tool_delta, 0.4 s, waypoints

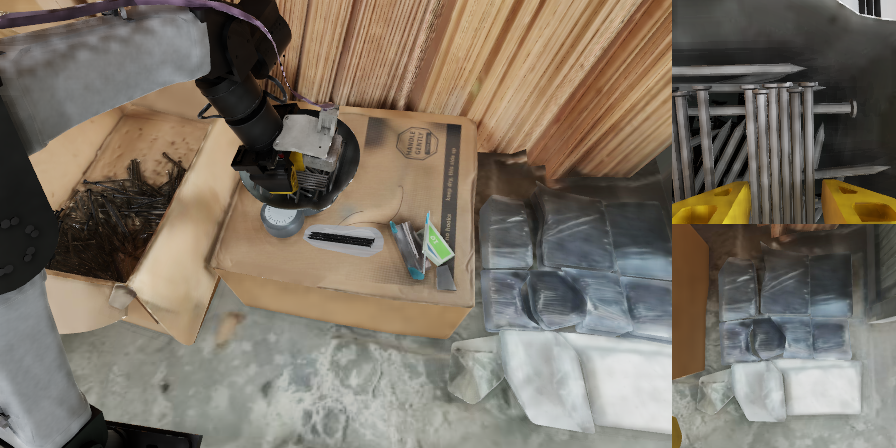R 379 244 157, 4 89 46, 99 1 -11, 94. L -91 472 337, 30 95 -7, -25 1 -97, 30. Camera 735, -6 88 47, 100 6 0

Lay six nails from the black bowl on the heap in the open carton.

L498505506496501499495
